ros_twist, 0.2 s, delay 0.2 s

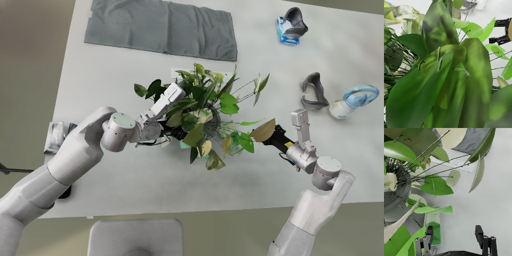R 465 -443 162, 77 30 -57, 37 -93 1, 70. L 462 -150 178, 33 -76 -55, -81 -53 25, 69. Camera 153 -17 874, 39 -20 -90, -6 -98 19

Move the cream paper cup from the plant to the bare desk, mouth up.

right_twist: {linear: {x: 0.000, y: 0.000, z: 0.000}, angular: {x: 0.00, y: 0.00, z: 0.00}}
right_gripper: {position: 0.070}
left_twist: {linear: {x: 0.013, y: -0.043, z: -0.021}, angular: {x: -0.02, y: 0.01, z: -0.04}}
left_gripper: {position: 0.050}
